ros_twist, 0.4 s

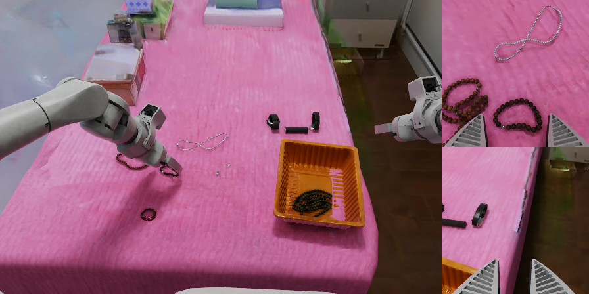R 712 -358 153, 70 12 -71, 18 -98 1, 35. L 669 219 41, 43 -20 -88, -41 -91 0, 72. Camera -57 21 805, 72 5 -69, 5 -100 -2

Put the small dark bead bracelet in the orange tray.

right_twist: {linear: {x: 0.000, y: 0.000, z: 0.000}, angular: {x: 0.00, y: 0.00, z: 0.00}}
right_gripper: {position: 0.038}
left_twist: {linear: {x: 0.012, y: -0.006, z: -0.025}, angular: {x: 0.00, y: 0.00, z: 0.00}}
left_gripper: {position: 0.072}
